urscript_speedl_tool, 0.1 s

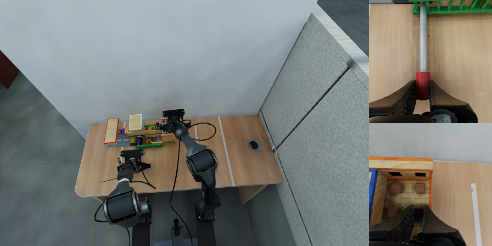R -47 919 591, -3 86 50, 99 -3 10, 13. L -252 997 390, -4 91 41, 100 1 9, 18. Camera 1026, 0 83 56, 100 0 0

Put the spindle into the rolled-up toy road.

speedl(in_tool([0.000, 0.000, 0.000, 0.00, 0.00, 0.00]), a=5) # right
rq_move(255) # right
speedl(in_tool([0.022, 0.003, 0.010, 0.00, 0.00, 0.00]), a=5) # left
rq_move(255) # left
